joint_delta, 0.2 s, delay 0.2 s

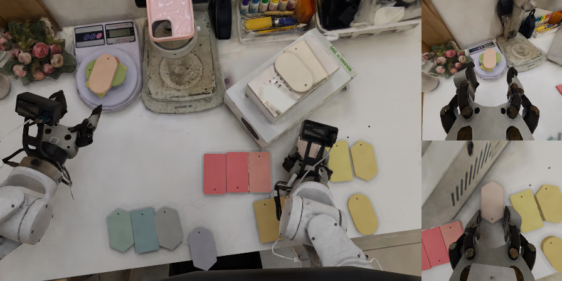R joints -105 -71 67 -122 -87 47 54, 330 -219 21, 62 -20 -76, -31 -95 0, 48. L joints 46 -15 -6 -117 18 25 17, 434 255 142, 87 -32 -37, -34 -94 0, 65. Camera 208 5 903, 18 -1 -98, -5 -100 0

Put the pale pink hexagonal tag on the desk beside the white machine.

R489459543459442446580515 L500500500500500500500501
